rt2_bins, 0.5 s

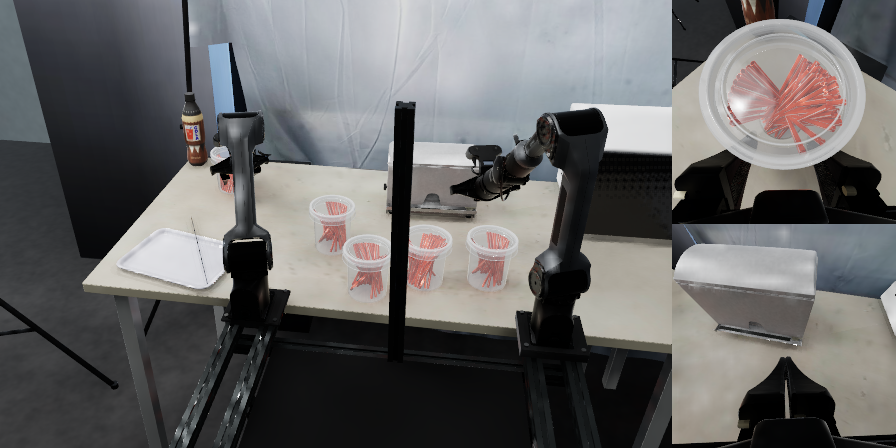R 380 -163 132, 72 22 -65, 29 -96 0, 0. L 523 492 55, 47 33 -82, 58 -82 0, 64. Camera -966 -34 836, 85 14 -52, 16 -99 0

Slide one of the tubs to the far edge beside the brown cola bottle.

0 128 128 128 128 128 128 255 169 161 122 148 101 113 90
